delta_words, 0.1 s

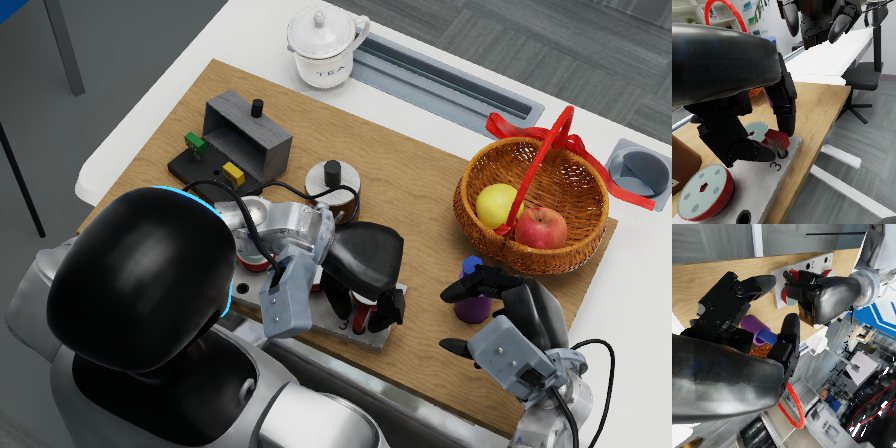R 122 1022 569, -76 59 26, 4 -36 93, 38, tips 11 62 136, 7 107 128, -39 46 65. L 28 1114 622, -2 100 -6, -92 0 38, 23, tips 0 -67 123, 4 -101 124, -41 -44 58. Camera 1216, 0 83 56, 100 0 0

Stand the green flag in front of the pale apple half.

R right 0 tipaway 0 open 6t500500500i500499500 L left 1 up 16 away 1 tipaway 0 open 10t500501500i500500500
